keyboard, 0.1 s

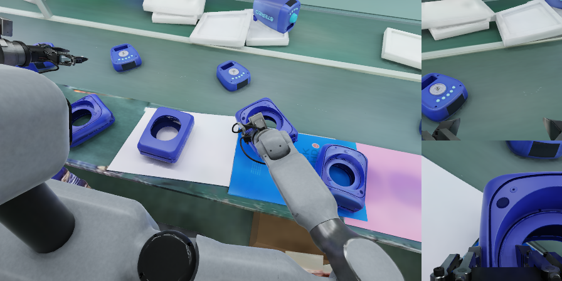R 161 779 547, -10 72 69, 88 -26 39, 34. L -463 536 693, 39 57 72, 88 0 -47, 88. Camera 860, 1 84 54, 100 -1 0

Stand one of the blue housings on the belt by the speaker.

R> a1 r1 w9 q4 l4 x34
